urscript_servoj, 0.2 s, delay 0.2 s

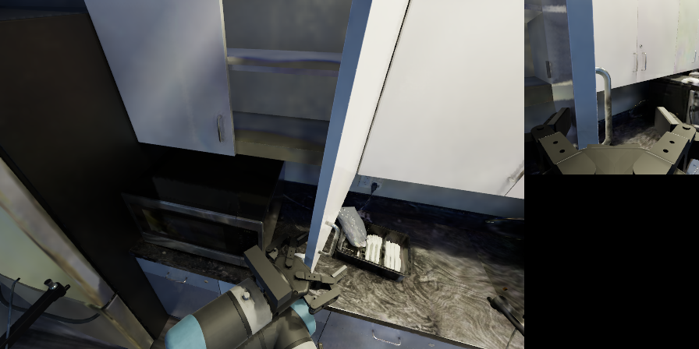R joints -154 -131 133 -181 -168 1, 194 -23 586, 62 -79 0, -79 -62 -1, 85. Camera -80 84 992, 78 5 -62, 6 -100 0
servoj([-2.6810, -2.2899, 2.3140, -3.1617, -2.9358, 0.0133])
rq_move(0)

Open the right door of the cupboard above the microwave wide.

servoj([-2.7911, -2.3118, 2.3239, -3.1411, -2.9395, 0.0155])
